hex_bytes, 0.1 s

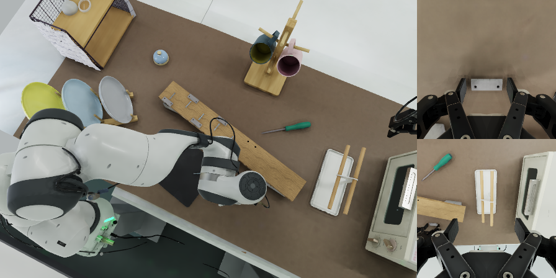R 490 598 148, 2 100 -7, 91 -5 -41, 88. L 111 968 41, 0 100 0, -84 0 54, 63. Camera 979, 0 97 25, 100 0 0

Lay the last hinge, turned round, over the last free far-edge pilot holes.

8008008008008008000007FB7FF7FD800800800499
